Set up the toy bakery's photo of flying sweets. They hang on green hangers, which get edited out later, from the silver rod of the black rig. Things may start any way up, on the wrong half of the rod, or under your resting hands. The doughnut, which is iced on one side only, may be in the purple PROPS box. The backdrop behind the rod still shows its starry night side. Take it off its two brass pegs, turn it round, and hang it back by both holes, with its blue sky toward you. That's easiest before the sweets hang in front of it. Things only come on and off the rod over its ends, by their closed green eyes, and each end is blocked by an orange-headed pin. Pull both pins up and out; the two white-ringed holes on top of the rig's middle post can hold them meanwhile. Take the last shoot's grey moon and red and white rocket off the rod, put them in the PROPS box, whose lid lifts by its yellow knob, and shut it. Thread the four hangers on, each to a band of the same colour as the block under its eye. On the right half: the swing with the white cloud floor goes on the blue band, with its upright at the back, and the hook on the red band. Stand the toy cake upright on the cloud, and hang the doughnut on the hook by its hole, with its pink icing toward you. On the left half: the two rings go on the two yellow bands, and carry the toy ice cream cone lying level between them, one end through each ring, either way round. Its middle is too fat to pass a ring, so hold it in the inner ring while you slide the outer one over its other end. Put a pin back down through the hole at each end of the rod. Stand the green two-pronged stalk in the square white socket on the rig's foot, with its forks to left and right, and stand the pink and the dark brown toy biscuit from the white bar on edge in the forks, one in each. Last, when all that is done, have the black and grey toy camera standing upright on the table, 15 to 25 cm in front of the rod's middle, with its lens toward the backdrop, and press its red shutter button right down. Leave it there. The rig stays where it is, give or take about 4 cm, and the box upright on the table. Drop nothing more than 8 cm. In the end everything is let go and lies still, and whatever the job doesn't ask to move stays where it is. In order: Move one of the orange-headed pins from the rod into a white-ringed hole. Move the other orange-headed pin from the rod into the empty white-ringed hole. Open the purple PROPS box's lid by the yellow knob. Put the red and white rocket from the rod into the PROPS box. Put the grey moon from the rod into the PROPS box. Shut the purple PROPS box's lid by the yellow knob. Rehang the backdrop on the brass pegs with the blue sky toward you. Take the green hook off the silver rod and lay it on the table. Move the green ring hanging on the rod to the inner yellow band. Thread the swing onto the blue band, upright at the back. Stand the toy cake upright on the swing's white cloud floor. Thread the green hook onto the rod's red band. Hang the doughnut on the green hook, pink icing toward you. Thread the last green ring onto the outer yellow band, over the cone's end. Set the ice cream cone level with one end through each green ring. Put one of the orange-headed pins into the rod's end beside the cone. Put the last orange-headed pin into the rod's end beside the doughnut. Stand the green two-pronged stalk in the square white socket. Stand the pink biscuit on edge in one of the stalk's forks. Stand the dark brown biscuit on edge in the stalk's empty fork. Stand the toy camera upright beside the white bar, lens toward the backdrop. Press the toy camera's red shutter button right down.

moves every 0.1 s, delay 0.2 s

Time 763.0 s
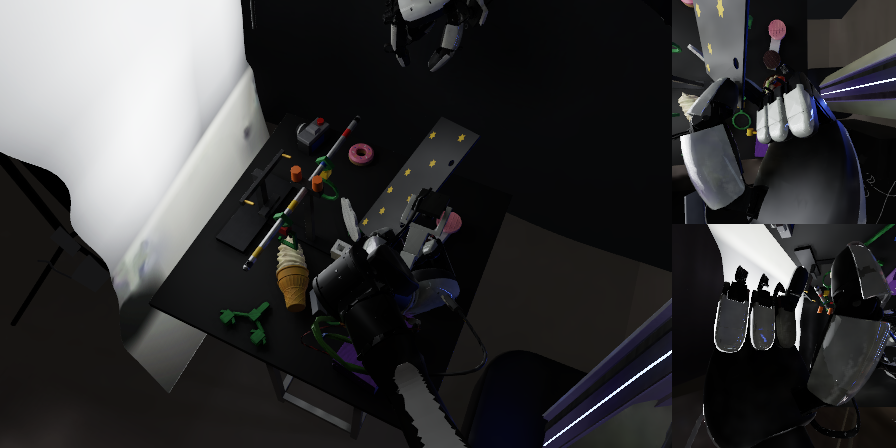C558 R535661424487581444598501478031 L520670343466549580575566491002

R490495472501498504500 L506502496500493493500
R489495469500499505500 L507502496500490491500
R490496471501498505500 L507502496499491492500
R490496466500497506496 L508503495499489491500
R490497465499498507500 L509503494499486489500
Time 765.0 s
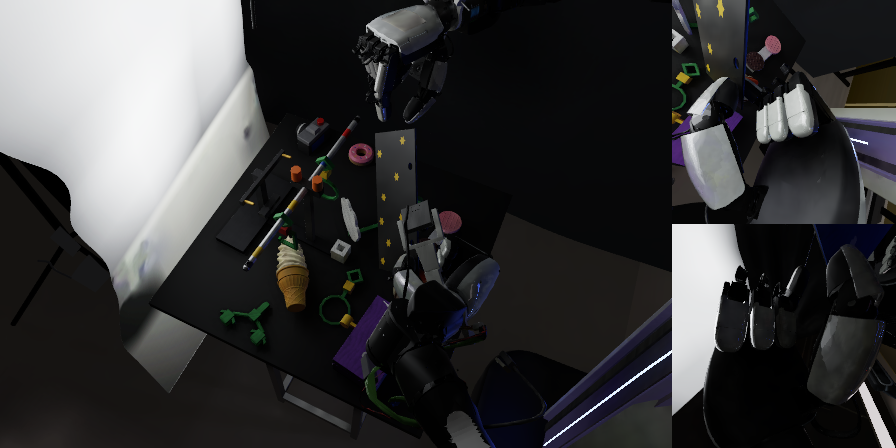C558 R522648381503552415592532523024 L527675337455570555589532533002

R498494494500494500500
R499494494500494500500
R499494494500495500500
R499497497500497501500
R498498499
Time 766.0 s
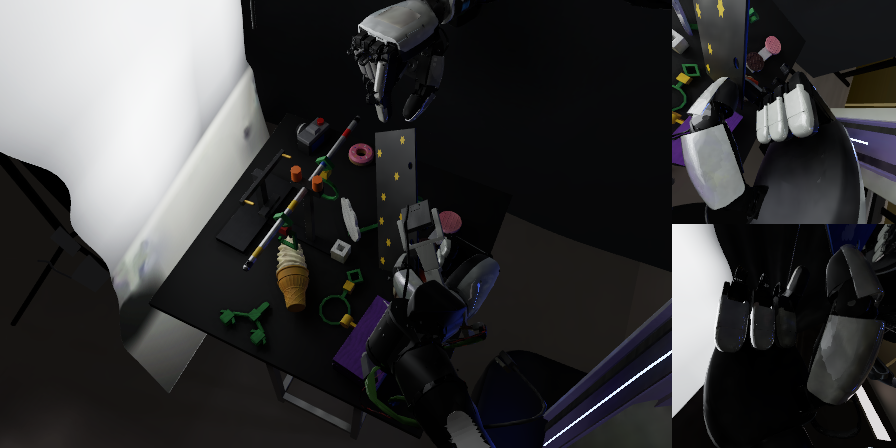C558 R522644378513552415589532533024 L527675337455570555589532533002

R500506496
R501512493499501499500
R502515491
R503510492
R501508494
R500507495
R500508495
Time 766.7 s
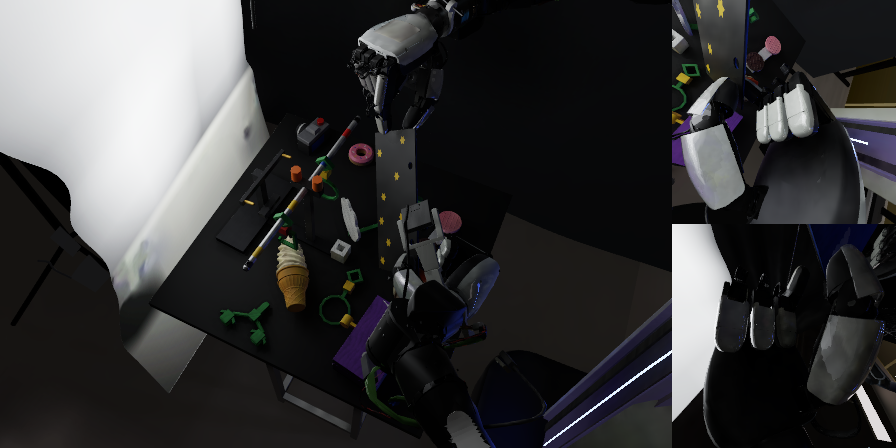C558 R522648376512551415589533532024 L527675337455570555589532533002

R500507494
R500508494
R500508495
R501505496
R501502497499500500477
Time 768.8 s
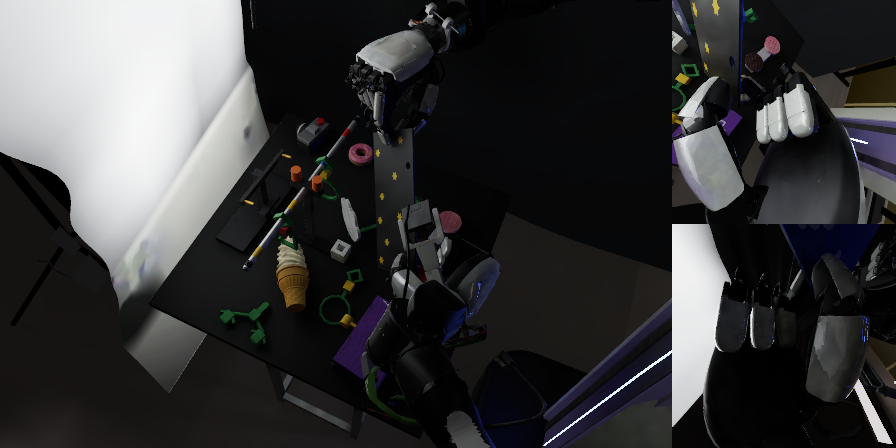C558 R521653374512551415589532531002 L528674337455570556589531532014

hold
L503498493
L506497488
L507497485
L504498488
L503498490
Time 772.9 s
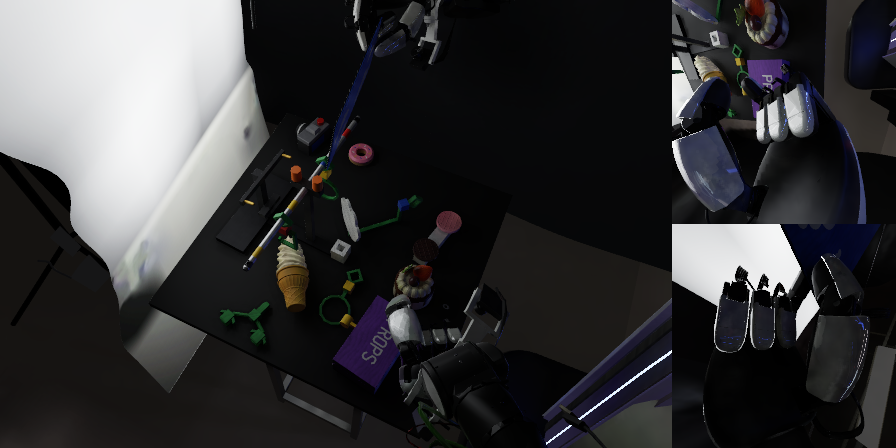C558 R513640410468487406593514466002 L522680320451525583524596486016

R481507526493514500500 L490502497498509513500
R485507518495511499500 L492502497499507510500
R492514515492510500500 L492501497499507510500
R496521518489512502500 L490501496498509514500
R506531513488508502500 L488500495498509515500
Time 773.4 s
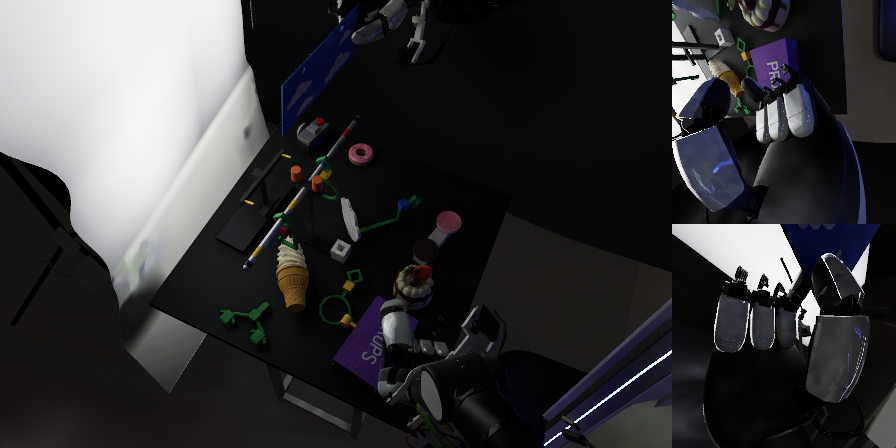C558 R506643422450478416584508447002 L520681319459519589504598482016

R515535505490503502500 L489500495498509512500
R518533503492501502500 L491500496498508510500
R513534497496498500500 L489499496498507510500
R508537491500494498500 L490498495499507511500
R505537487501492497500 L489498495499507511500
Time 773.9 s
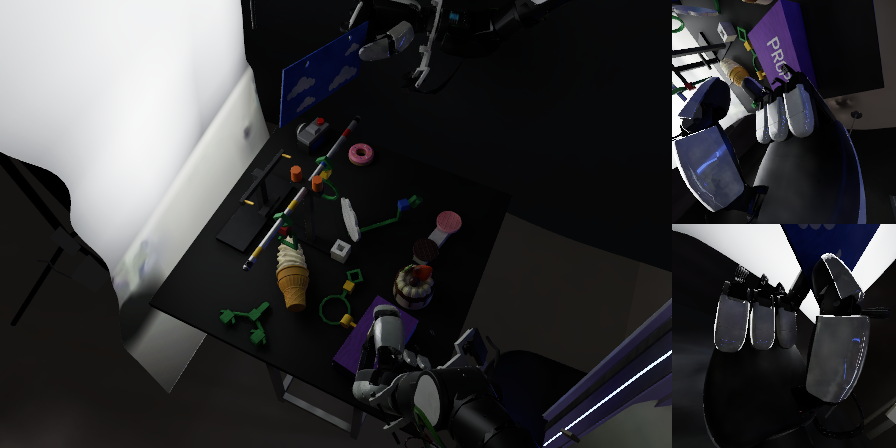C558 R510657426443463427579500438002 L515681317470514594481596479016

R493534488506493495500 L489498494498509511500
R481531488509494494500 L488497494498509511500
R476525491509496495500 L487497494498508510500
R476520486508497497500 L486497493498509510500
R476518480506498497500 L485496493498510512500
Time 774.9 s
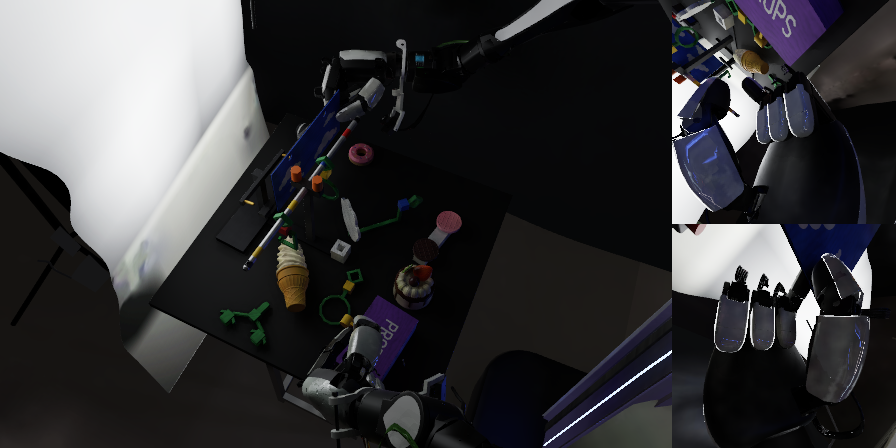C558 R500681414449485415586500449002 L507679313495513599446583486016

R483511469 L485495490498512509500
R486506475 L486495491499509508500
R485508473 L485495491499509508500
R482510471 L486496490498513509500
R486507477 L488496493499509507500
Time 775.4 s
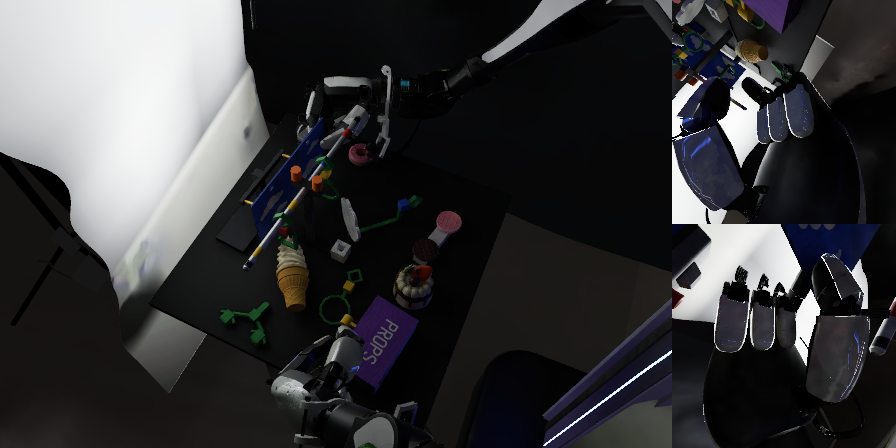C558 R492686401449483415586499449002 L500677308511516598431572496016

R493503486 L485495492499509508500
R498500497 L484492491499513510500
R498497503 L481490489499515512500
R499497503 L480490488498515513500
R499497503 L481490489498514513500
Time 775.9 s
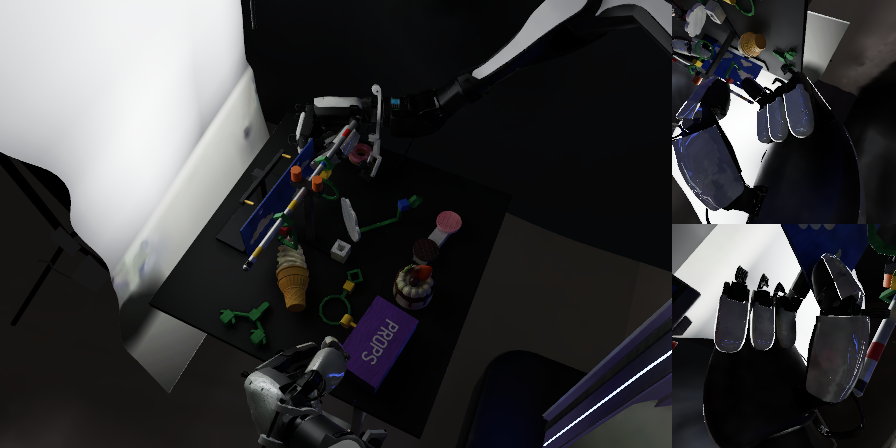C558 R488689393450482415586498450002 L494674304528522593421561509016

R499498502 L482491491498514513500
R499498502 L483492492498514513500
L483492492498513513500
L484493493497513513500
L484494493496512514500
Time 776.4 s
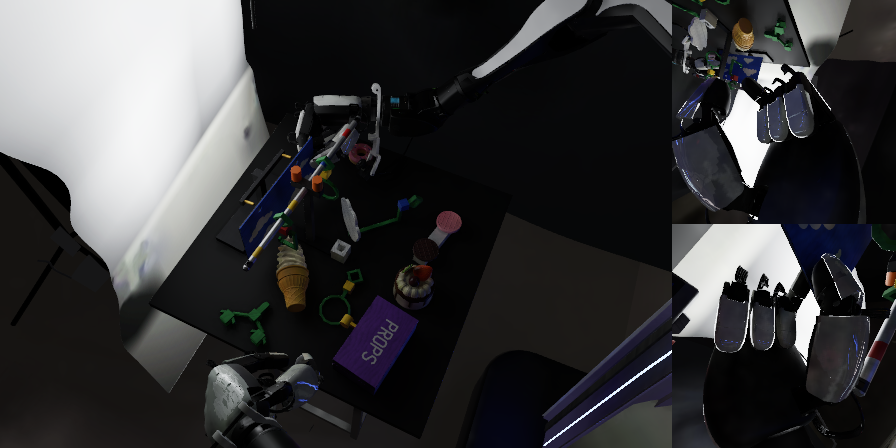C558 R488688393450482415586499449002 L486670298544535583414543527016

L484494494496512515500
L485494495496512514500
L485493497495511514500
L485492498495511515500
L486490499496511516500
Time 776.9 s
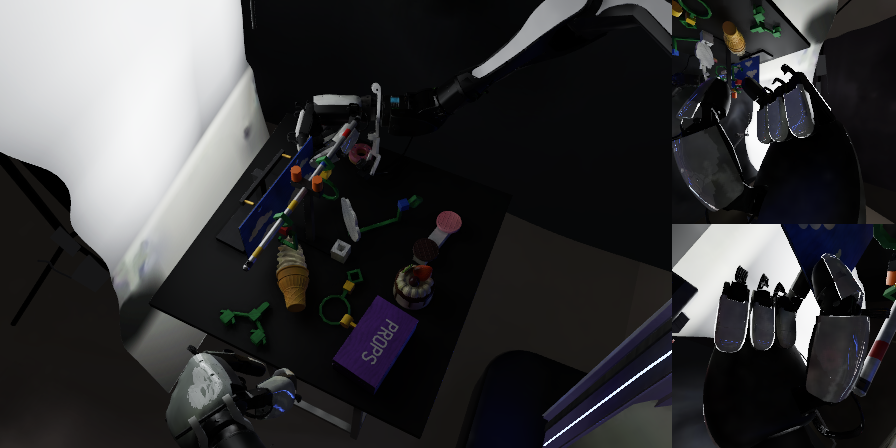C558 R488688393450482415586499449002 L479668294549554568413525543016

L488490499496511515500
L489490499496511514500
L490491500497509512500
L493492501498507509500
L494494500498505507500
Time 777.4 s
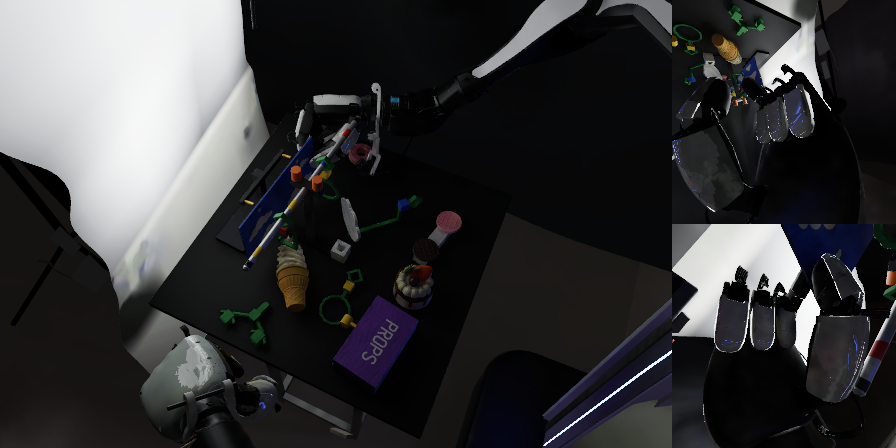C558 R488688393450482415586499449002 L473664292544572553418508557016

L494494499497505507500
L494495498497504507500
L494494499498504507500
L496495499498504505500
L498497500499502503500
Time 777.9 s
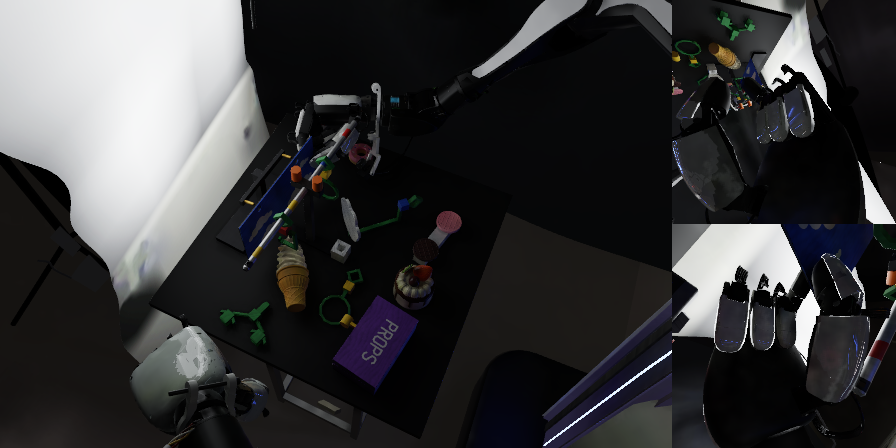C558 R488688393450482415586499449002 L470662290538580546423501564016

L499498502
hold
hold
R499499501500500501500
R498497501501500502500
R496498502
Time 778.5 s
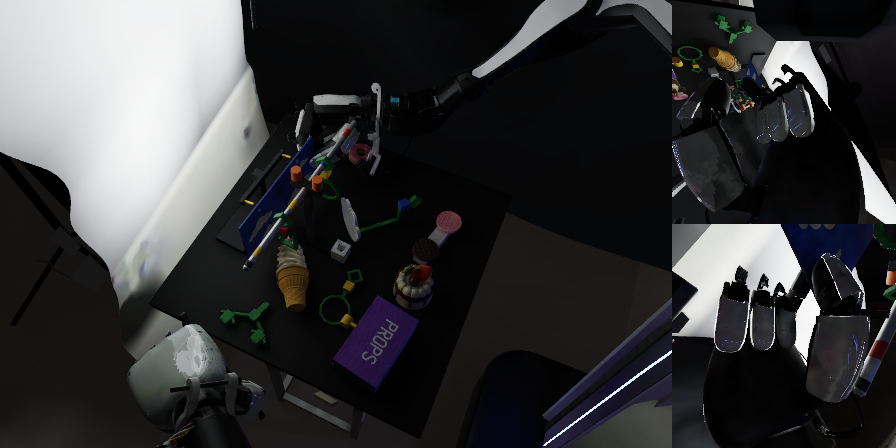C558 R488688394450482415586499449002 L469661290536582543424499565016

R495500501
R494502502499500498500
R493503502
R494503502
R494503502499500498500
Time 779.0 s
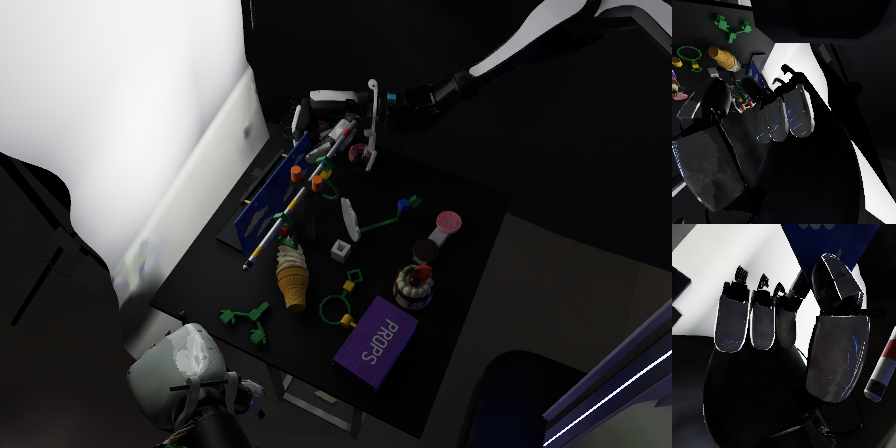C558 R486687395450482415586500449002 L469661290536582543424499565016

R494503502498500497500
R495502501
R497502500
R498502499
hold
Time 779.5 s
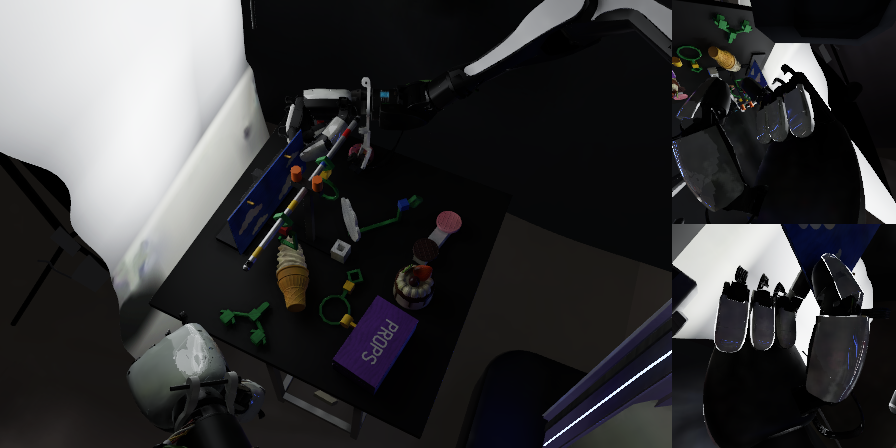C558 R484688397449482416586496449002 L469661290536582543424499565016

hold
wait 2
R500500500500500500521
R500500500500500500521
R500500500500500500516
R501501500500500499510
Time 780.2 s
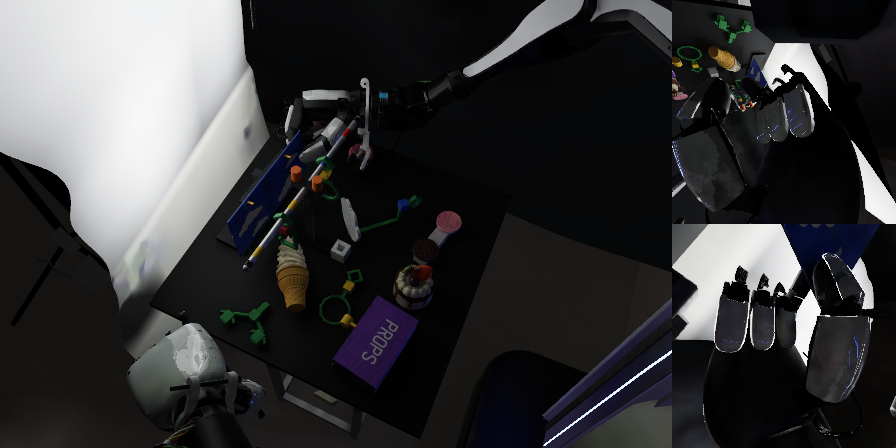C558 R483688396449482416586496449006 L469661290536582543424499565016

R501502499500500499507
R501501499500500500505
R500500500500500500505
hold
hold
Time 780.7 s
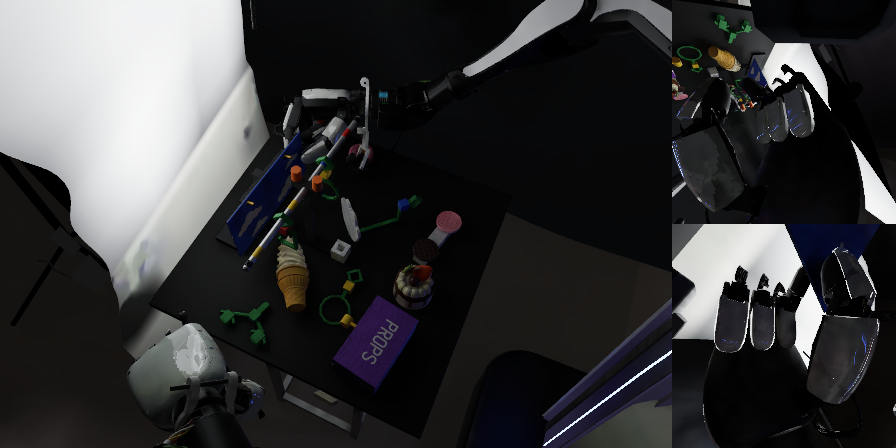C558 R483687397449482416586496449015 L469661290536582543424499565016

R504490507 L498499515503500501500
R508479513 L497498529506501502500
R507480514 L498500524504501500500
R505480517505501499500 L499502524504500500509
R505481517508500497500 L497502527505499502509
R505480517512500494500 L499505529505498501513
R504481520517501492500 L501506532505499500512
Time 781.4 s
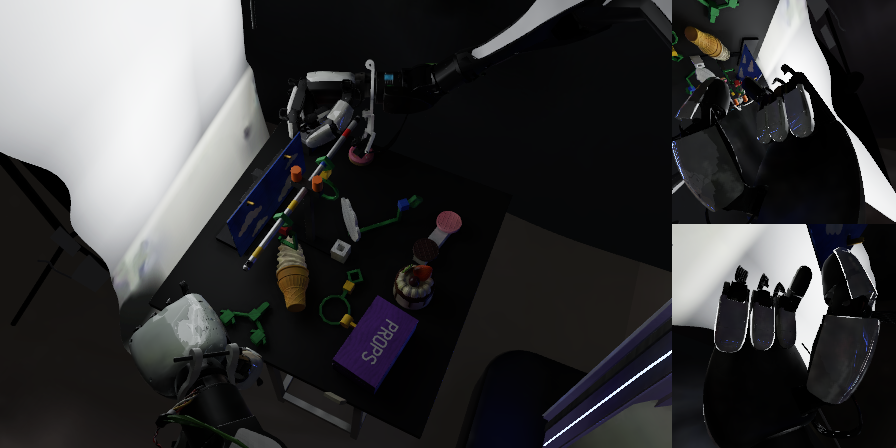C558 R485681401449485415586496449016 L467660301534579550425491565018

R507478517516500492500 L503506535505497501515
R512477512515500491500 L504506538504495502513
R510483508510500494500 L506505529502497500510
R515483507507499495500 L509504529501497499512
R521485509511498494500 L507502533500494502510
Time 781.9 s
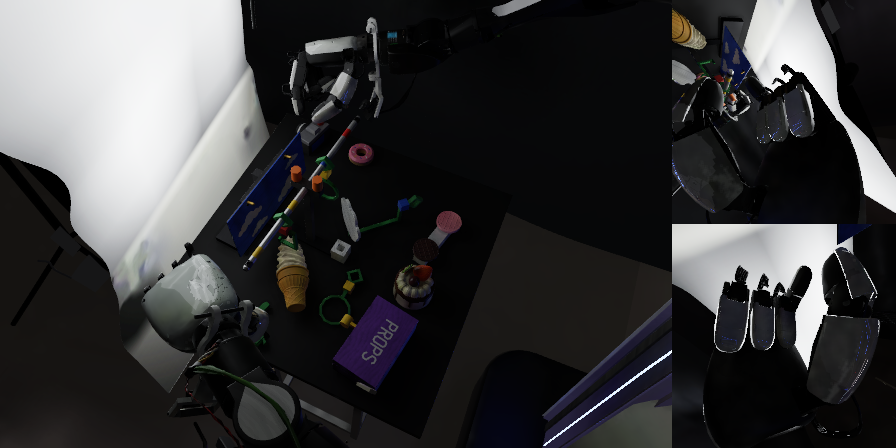C558 R488672408450516415586500449016 L467661316528577558422482560030

R524486510511499494500 L508502534499494502508
R527482512512498495500 L509501524500498501507
R531482513513497493500 L506500511501500500506
R524488511511498495500 L501500502500499499506
R520491509508498496500 L503501512498496500512
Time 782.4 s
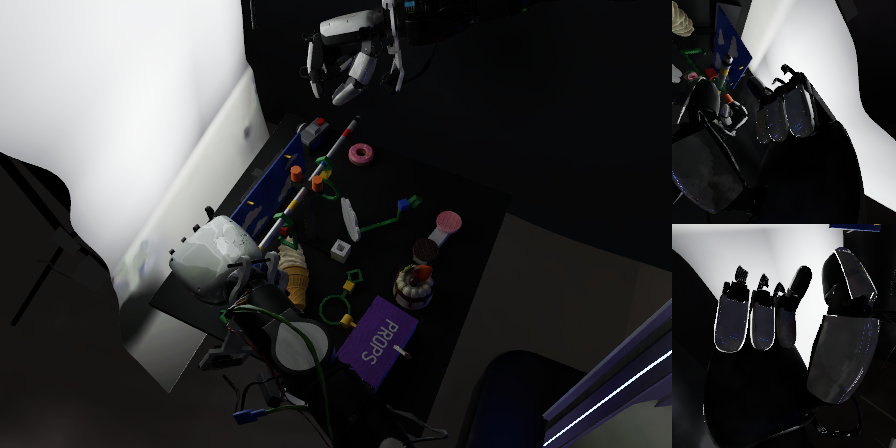C558 R498666411456537418588501453016 L471662329523577560419481556037

R521493507508497496500 L509503526497494499512
R521493504507496495500 L516503537497495497509
R525492508508496496500 L520501543496497494507
R530493509510495495500 L518500542494498493505
R523495507506497496500 L513499531497498493505
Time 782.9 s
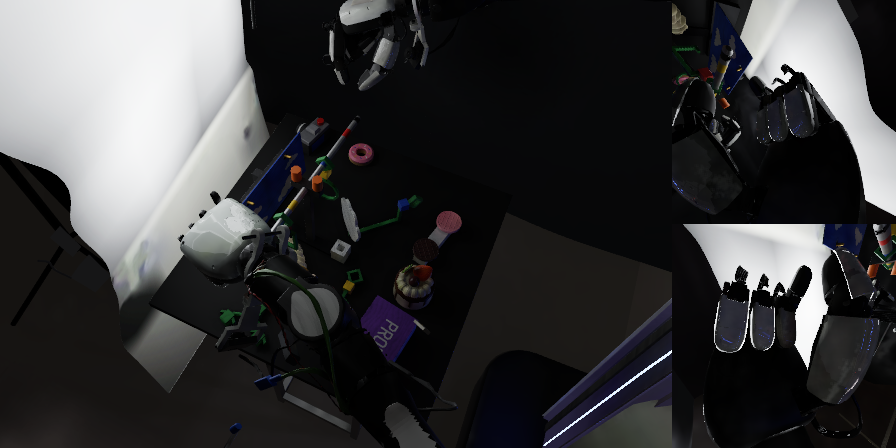C558 R508662415465555424591502460016 L473663336518580557415484550044

R524496509507497496500 L512497530496500491500
R531497512511494496500 L511495531493501489500
R523497508507496497500 L507494525497500492500
R522498507505497497500 L505496516500501497500
R522500507508495497500 L501500503
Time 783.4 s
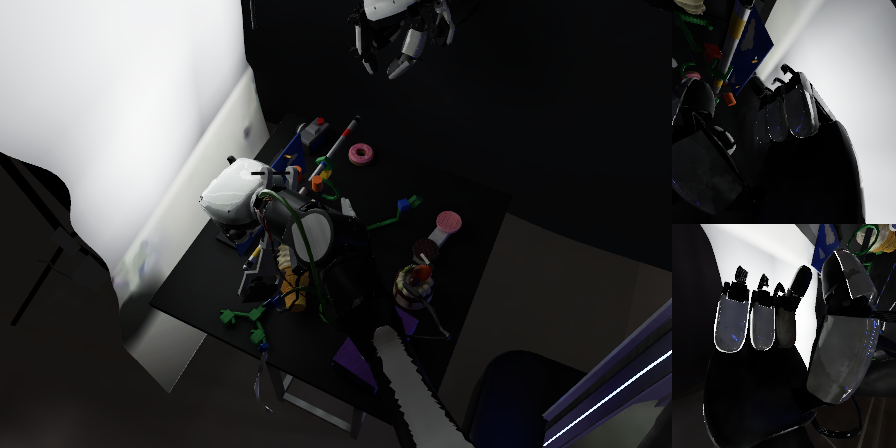C558 R521660420476569432595502468016 L479663350528583549413501549045

R522499507507495497500 L498501498
R520500507505496498500 L498500498
R516501506504497499500 L498500498
R513502505503498499500
R510501504503499499500
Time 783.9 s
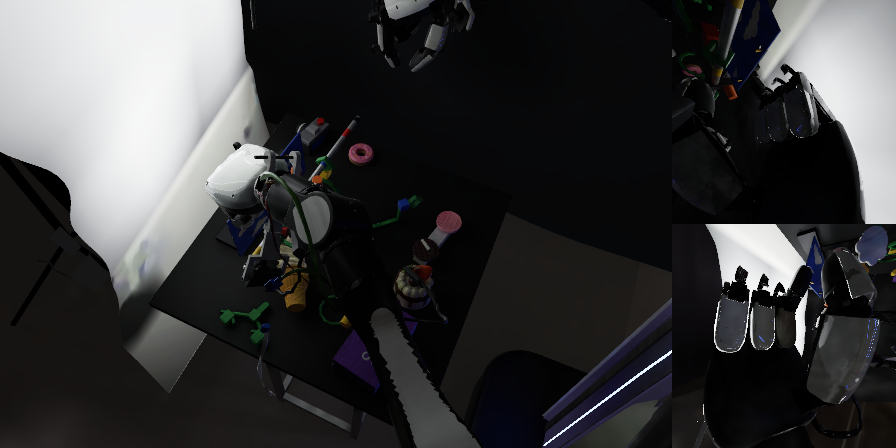C558 R529660423484578439597502476016 L480662353530582548414502551046

R509500503502499499500
R508500503502498499500
R508501503502498499500
R508501503502499499500
R506501502
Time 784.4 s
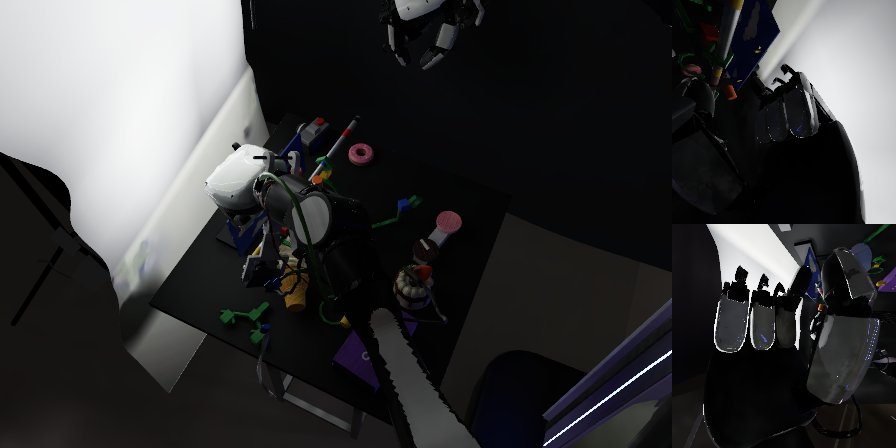C558 R535660425487581443598501480016 L480662352530582548414502550046

R503500501
hold
hold
hold
hold
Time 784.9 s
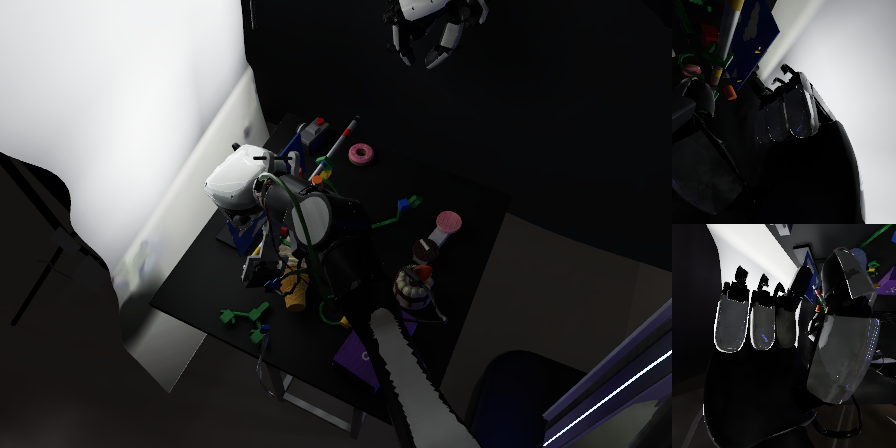C558 R536660425488582444598501480016 L480662352530582548414502550046

L499508498
L498515496
L499514495
L500513497
L500512500
L501513501
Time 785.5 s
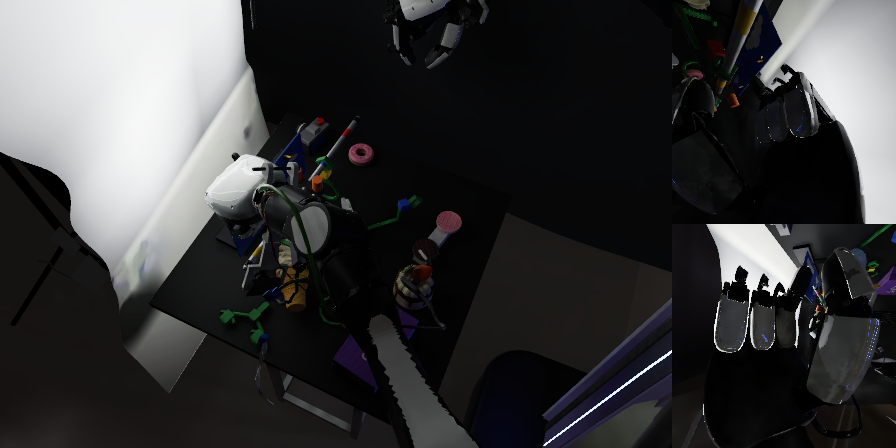C558 R536660425488582444598501480016 L479666351530582549413502550046

L501508501
L502507501
L503508503
L503510502
L503510503
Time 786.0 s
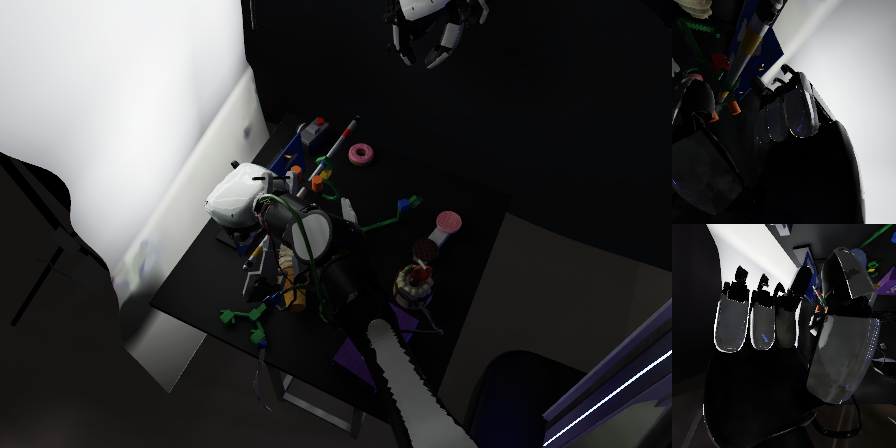C558 R536660425488582444598501480016 L479669351530582549413502549046

L503509503
L503506502500501500460
L502503502500501500460
L502502501499501500465
L502501501499501500473
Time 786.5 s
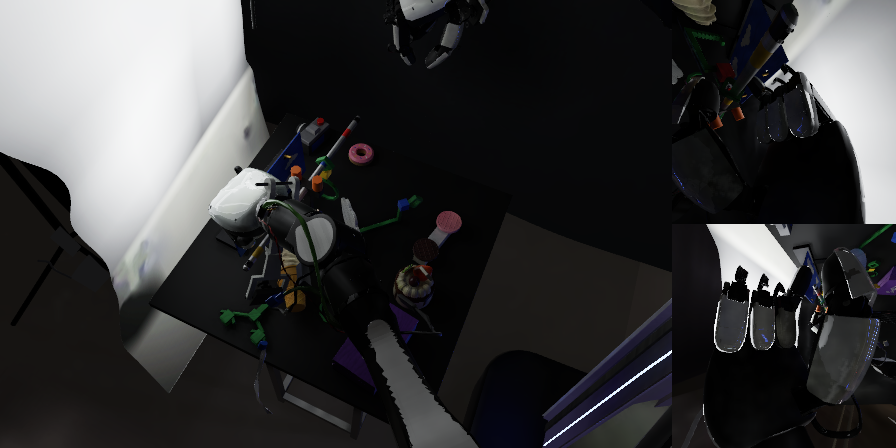C558 R536660425488582444598501480016 L479672351530582549413502549033

L502501502500501500473
L501501502500501500473
L501501501
hold
hold
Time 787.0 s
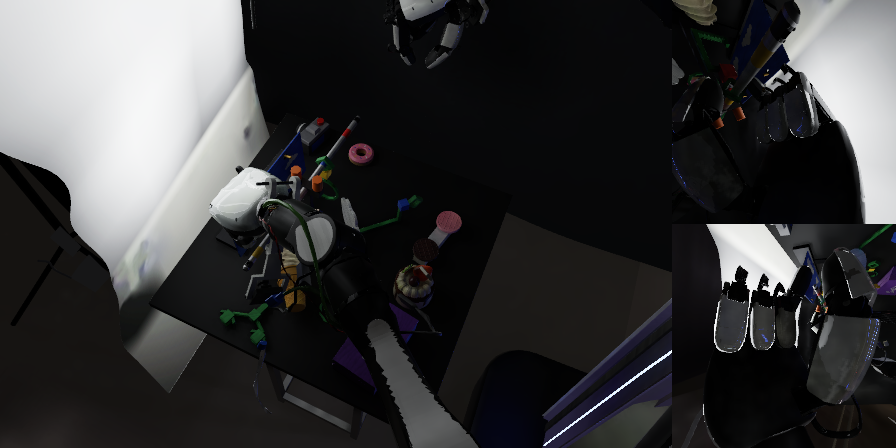C558 R536660425488582444598501480016 L479673352530582549413502550030

hold
L494497490
L488494479500499500490
L484496472
L480499467501497500490
L480499467501498500478
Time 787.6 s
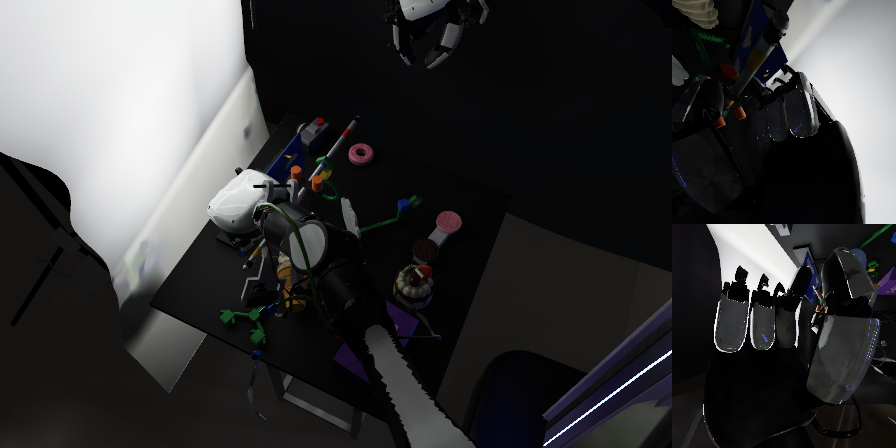C558 R536660425488582444598501480016 L478672349531582547415503552026

L481499467501498499493
L477499463500496499493
L500500500500500500493
L500500500
hold
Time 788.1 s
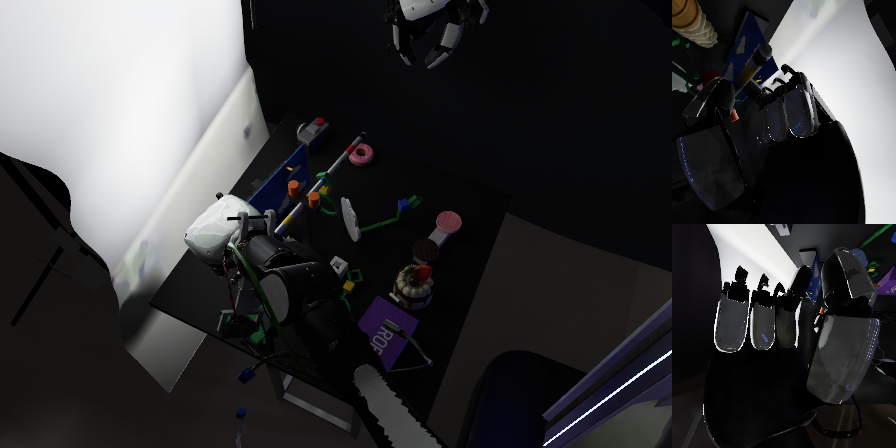C558 R536660425488582444598501480016 L473672339533581549415503553009

hold
hold
hold
hold
hold
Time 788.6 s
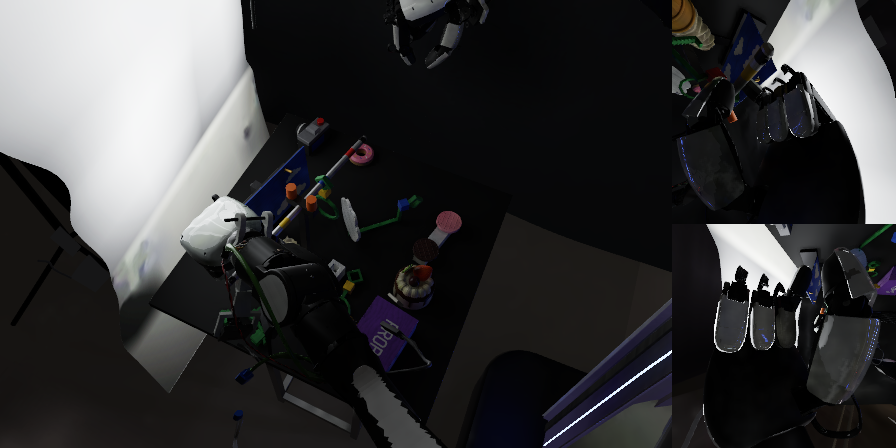C558 R536660425488582444598501480016 L472672339532582548415502553009

hold
hold
hold
hold
hold
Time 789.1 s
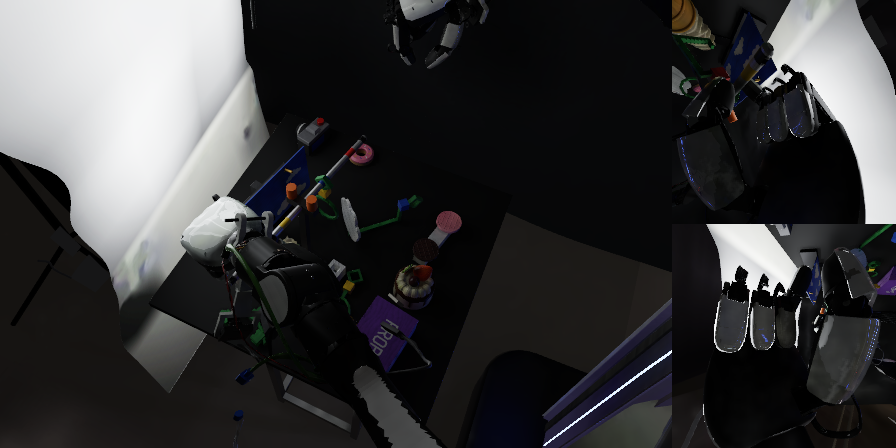C558 R536660425488582444598501480016 L472672339532582548416502553009

hold
hold
L503500504
L505499507
L506499510
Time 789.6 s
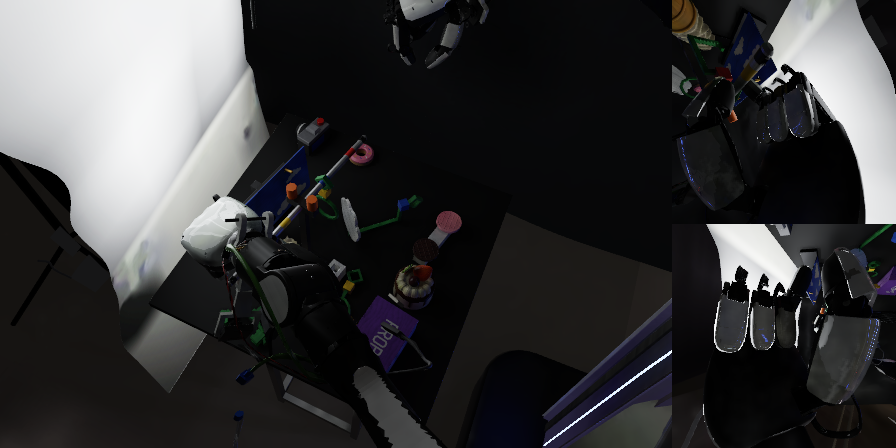C558 R536660425488582444598501480016 L473672339532582548416502553009

L507499513
L506499512
L507499514
L508499515
L509499515501503500494
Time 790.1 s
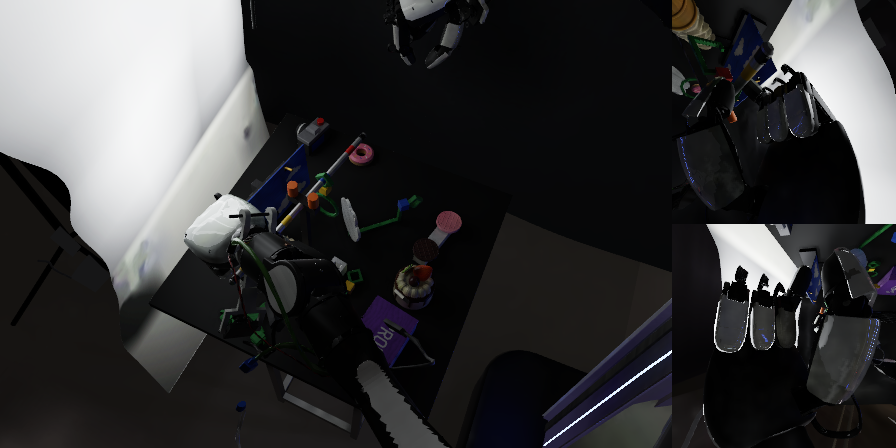C558 R536660425488582444598501480016 L473672340531582548414503551009

L509499515501503500494
L510499517501503500494
L511499517501503500494
L510499515501503500494
L508499513502503499494
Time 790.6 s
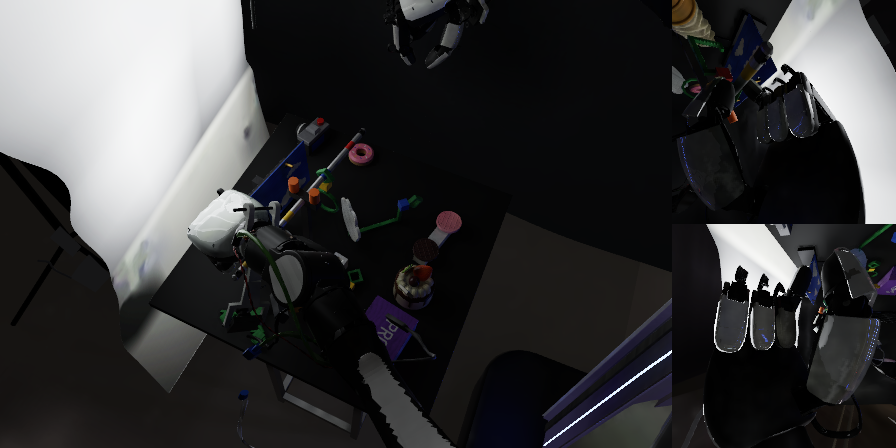C558 R536660425488582444598501480016 L474672342530583547414502551009

L507499512502503499494
L507499511502503499494
L507499511502503499494
L507499511502503499494
L506499509
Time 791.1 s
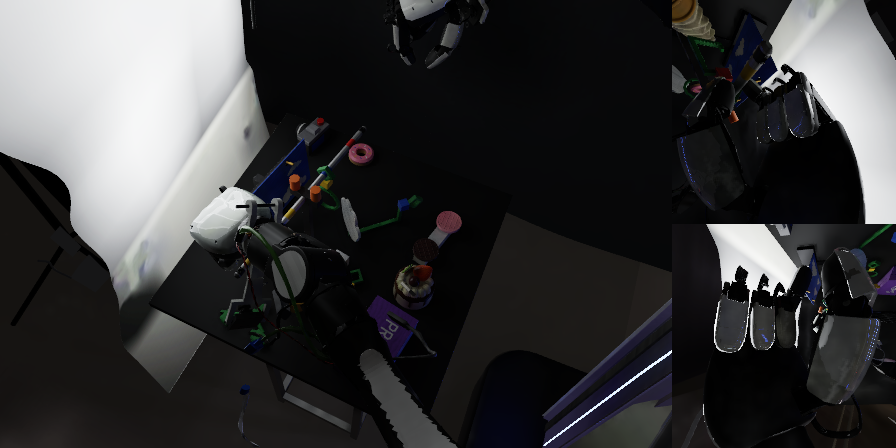C558 R536660425488582444598501480016 L475672342530583547414502551009

L505499507
L502499503
hold
hold
hold
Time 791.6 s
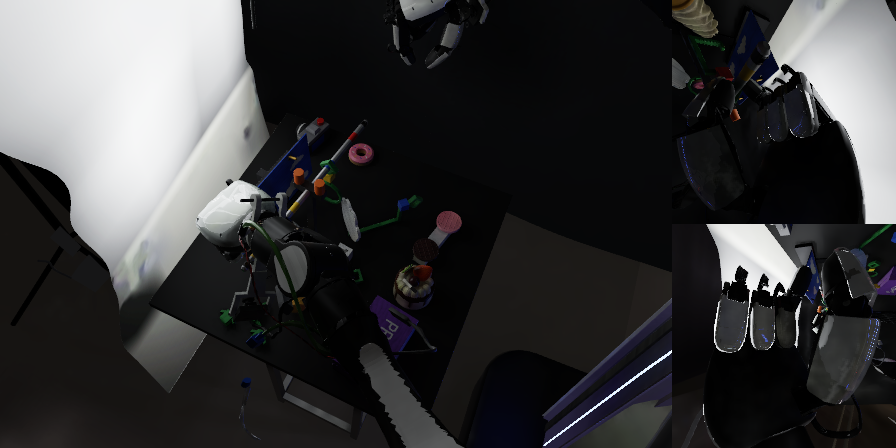C558 R536660425488582444598501480016 L476672345533582548415503553009

hold
L499500499500500501515
L499499500500500501515
L499499499500500500510
L495501495498498501507
L493501493498497501505
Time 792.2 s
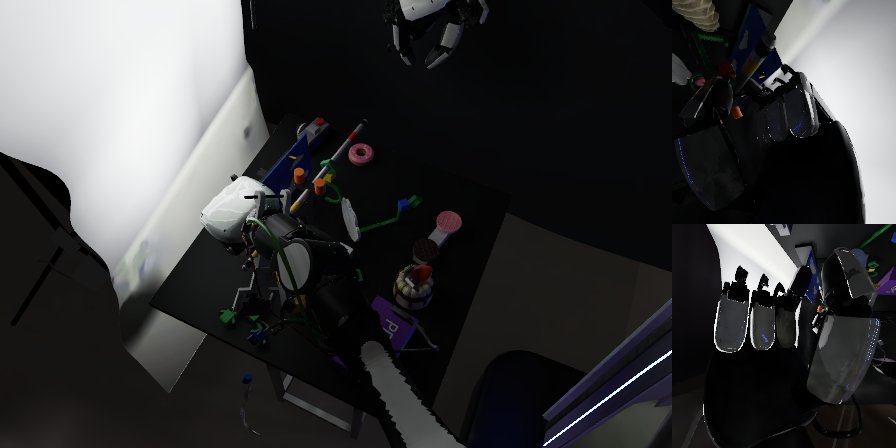C558 R536660425488582444598501480016 L478671347534581548417502555013

L494501493498498501505
L496499496
L500500501501500501525
L503501504501500501525
L505504504500501501519
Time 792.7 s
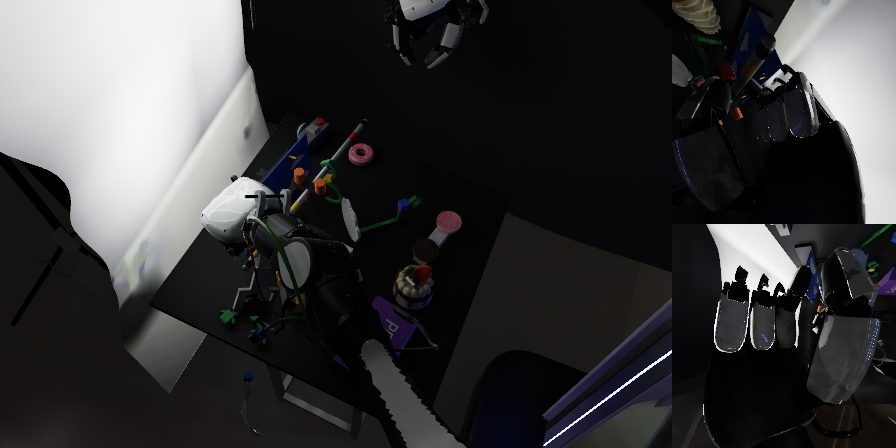C558 R536660425488582444598501480016 L478671347533581548416503554018

L506504505500502501512
L506504505500502501508
L506503507500501501506
L505502506500501501505
L504502503499501500505
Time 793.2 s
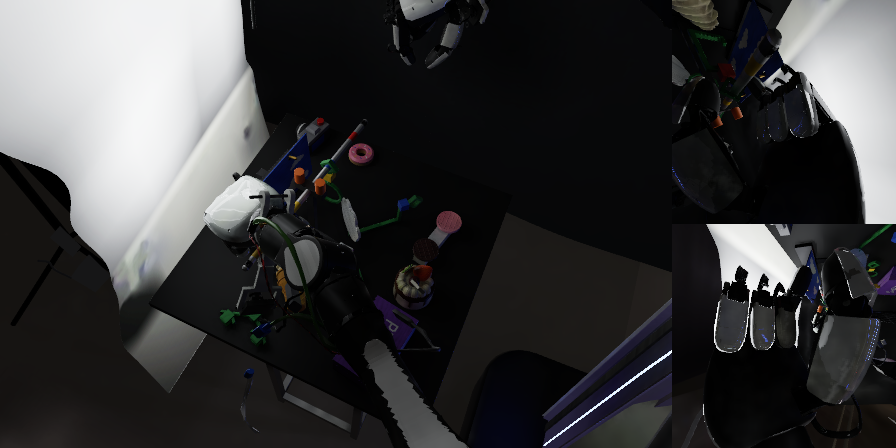C558 R536660425488582444598501480016 L479672348532581550416500554035

L502502501499501500505
L501501501
hold
hold
hold
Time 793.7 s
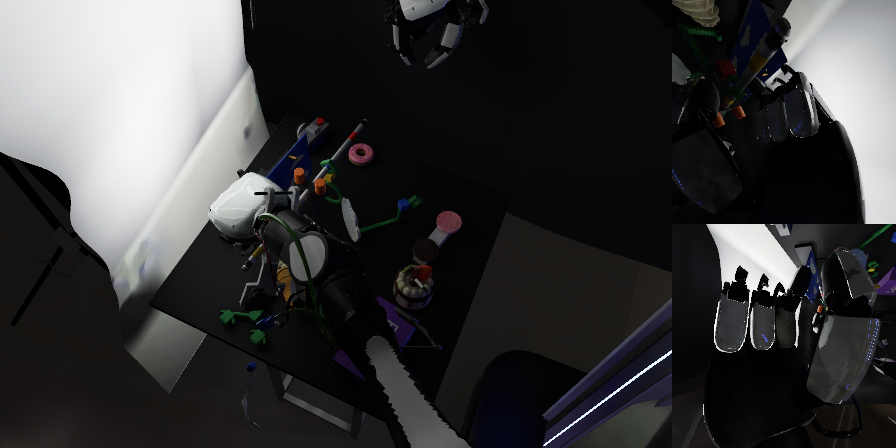C558 R536660425488582444598501480016 L480672349532581549416500555036

hold
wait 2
L498499500
L496498500500499500500
L497497501501499500476
L498497500501499500476
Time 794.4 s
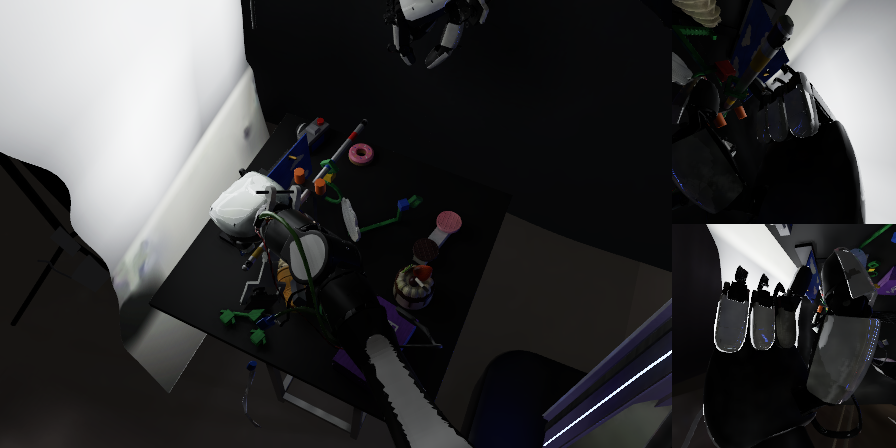C558 R536660425488582444598501480016 L480672349532581548417500555037

L499498500500500500484
L499499500500500500488
L499498500501499500488
L498499500500499500488
hold
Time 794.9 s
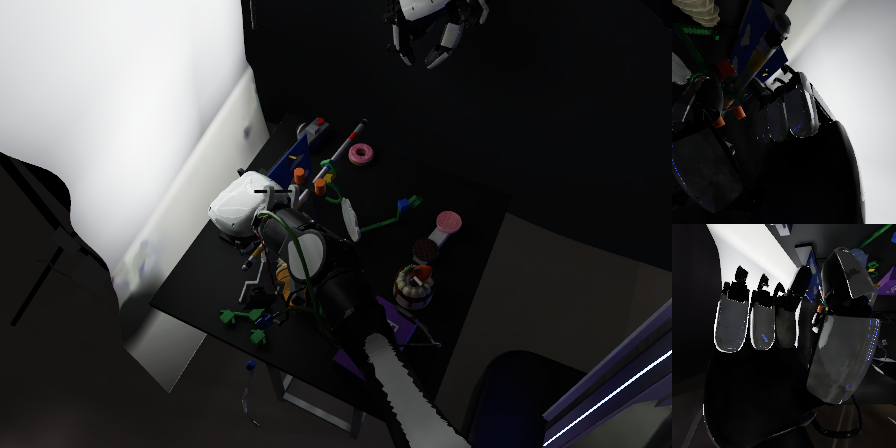C558 R536660425488582444598501480016 L480672350532581549416500555030

hold
hold
hold
L496499493
L492499485501500499490
L488499480
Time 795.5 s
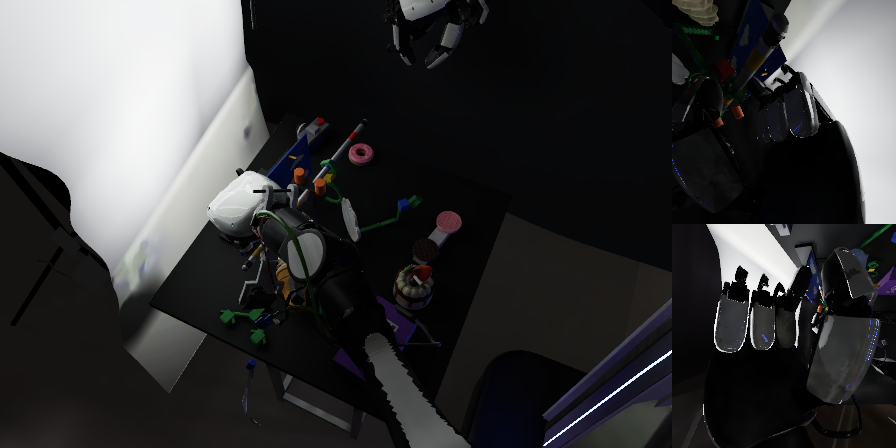C558 R536660425488582444598501480016 L479672349532581549416501555030

L485501476
L490502483
L492502486
L492501487
L492501487
